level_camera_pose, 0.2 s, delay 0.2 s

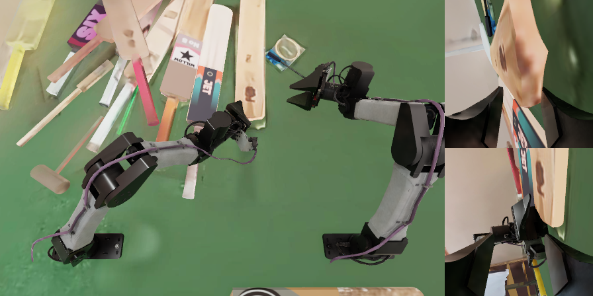R 235 641 417, -93 16 33, 11 98 -16, 63. L 56 702 389, 65 37 67, -28 93 -24, 45. Camera 731, 0 95 33, 100 0 0
R559660354407516533511598484063 L514676347565537567472593476045

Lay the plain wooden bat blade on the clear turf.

R559660354407516533511598484062 L516678348562539568472592473046
